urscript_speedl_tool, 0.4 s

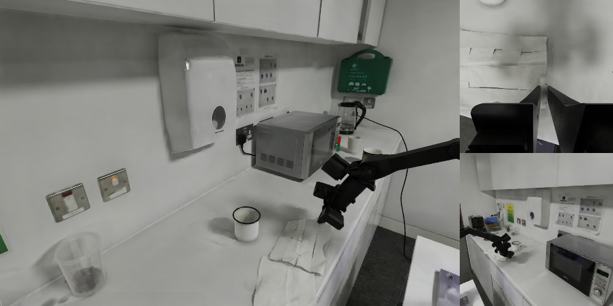R 293 502 650, -43 88 19, 42 1 91, 7. Camera 556, -1 36 93, 100 2 0

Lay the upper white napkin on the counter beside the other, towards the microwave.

speedl(in_tool([-0.125, 0.181, 0.021, -0.18, -0.06, 0.37]), a=5)
rq_move(255)
